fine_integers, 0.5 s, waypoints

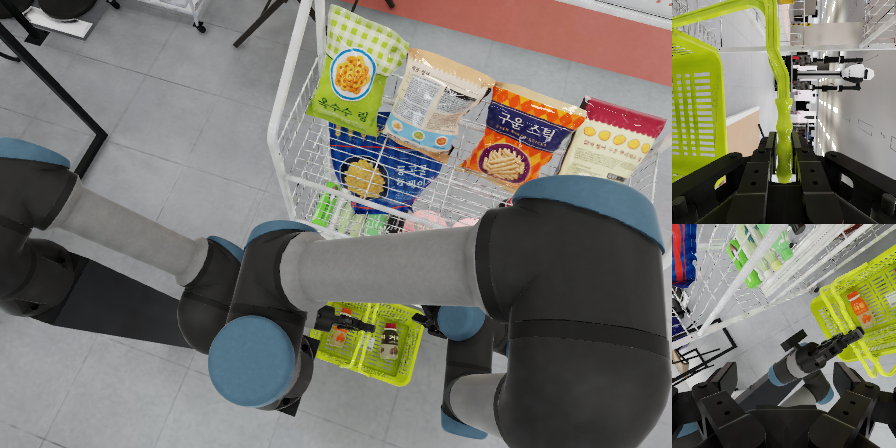R 230 -478 701, 15 65 -74, -51 -59 -62, 84. L 171 -413 445, 12 -99 -12, 1 -12 99, 12. Camera 24 -364 1710, 31 11 -94, 32 -95 0
22962,-47837,70109,-23012,7127,679,8444,17113,-41252,44474,16859,1022,898,1239

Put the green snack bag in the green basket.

28016,-40202,91989,-20556,13677,1774,8454,17113,-41247,44487,16850,1021,898,0
